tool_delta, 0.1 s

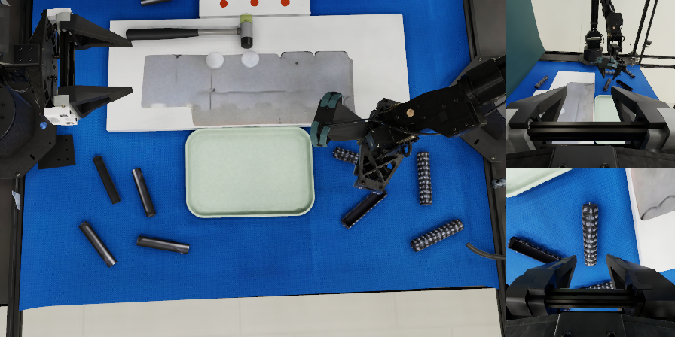R 211 876 187, 2 100 0, 31 0 95, 42. L -183 645 264, 99 10 6, 7 -4 -100, 62. Camera 925, 0 98 19, 100 0 0

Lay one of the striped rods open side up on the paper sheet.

R493501515499501499499 L500500500500500500500
